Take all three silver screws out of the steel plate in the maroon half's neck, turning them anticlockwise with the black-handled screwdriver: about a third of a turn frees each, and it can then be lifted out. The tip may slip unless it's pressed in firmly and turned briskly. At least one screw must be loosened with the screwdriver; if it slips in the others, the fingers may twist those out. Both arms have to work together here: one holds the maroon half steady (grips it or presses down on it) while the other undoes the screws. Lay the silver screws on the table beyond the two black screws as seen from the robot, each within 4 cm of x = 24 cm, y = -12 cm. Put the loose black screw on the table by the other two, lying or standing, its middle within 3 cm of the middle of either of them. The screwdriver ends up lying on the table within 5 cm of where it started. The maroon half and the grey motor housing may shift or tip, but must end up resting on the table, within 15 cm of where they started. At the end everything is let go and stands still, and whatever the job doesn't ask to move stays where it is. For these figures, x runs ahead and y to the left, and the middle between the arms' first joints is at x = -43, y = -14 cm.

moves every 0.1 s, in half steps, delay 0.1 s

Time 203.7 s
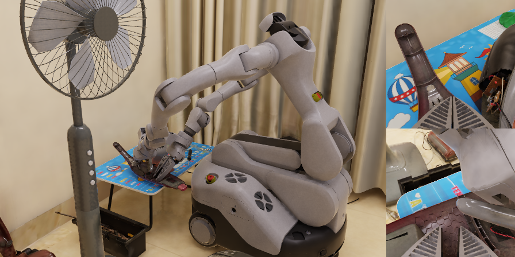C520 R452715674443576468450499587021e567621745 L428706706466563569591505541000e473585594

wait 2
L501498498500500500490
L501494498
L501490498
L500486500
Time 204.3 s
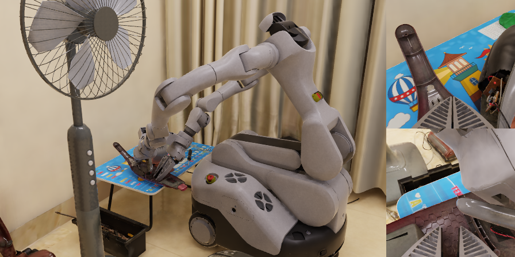C520 R452715674443576468450499587021e567621745 L428705705466563569591504541000e473584594

L498486499499510502540
L497488501498518504540
L492488498496526505529
L496488500495530506506
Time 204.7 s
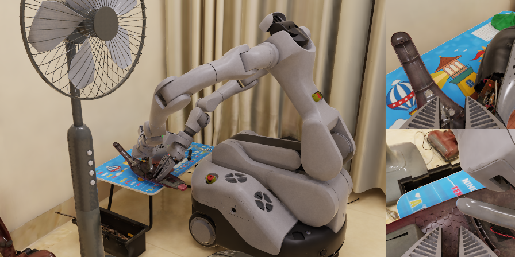C520 R452715674443576468450499587021e567621745 L429703706472563572594506532036e473582593

L493488497495532506500
L496490494495534506500
L494490493497534507500
L496492494497532507500
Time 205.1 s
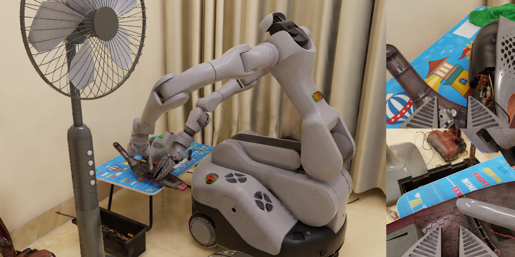C520 R452715674443576468450499587021e567621745 L429701705486565575599510509039e472580595

L496492494497532507500
L497492496495534506500
L497492496495534506500
L496488498497534505500
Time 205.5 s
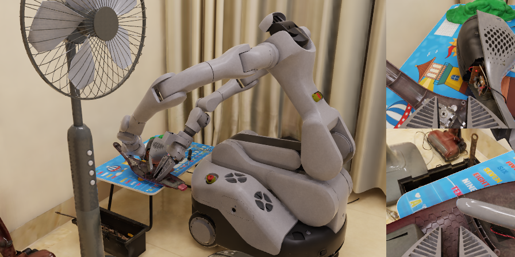C520 R452715674443576468450499587021e567621745 L429700702501567574598514486039e471581600

L496490500497530505500
L498494499497526505500
L502498501498516504500
L501500503501506503500
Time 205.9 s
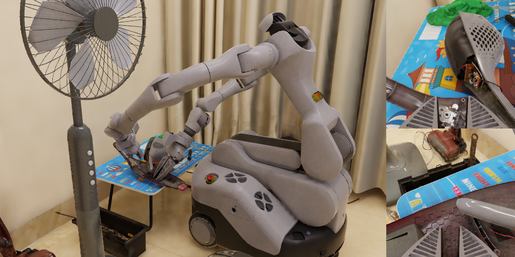C520 R452715674443576468450499587021e567621745 L428699702513569571593516468039e469582607

hold
hold
hold
hold
